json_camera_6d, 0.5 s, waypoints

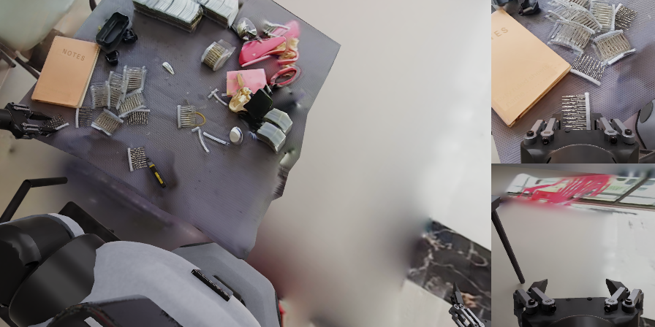R 497 273 827, 19 -60 78, 97 24 -4, 90. L -522 -104 1028, 39 0 92, 54 81 -24, 40. Camera 970, 0 -28 -96
{"right": {"position": [0.497, 0.273, 0.827], "rotation": [0.165, -0.761, -0.628, 0.969, 0.245, -0.042], "gripper": 0.090}, "left": {"position": [-0.522, -0.104, 1.028], "rotation": [0.744, -0.589, -0.317, 0.540, 0.808, -0.236], "gripper": 0.040}}

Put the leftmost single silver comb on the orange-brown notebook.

{"right": {"position": [0.497, 0.273, 0.827], "rotation": [0.165, -0.761, -0.628, 0.969, 0.245, -0.042], "gripper": 0.090}, "left": {"position": [-0.523, -0.115, 0.990], "rotation": [0.743, -0.590, -0.316, 0.540, 0.808, -0.236], "gripper": 0.028}}
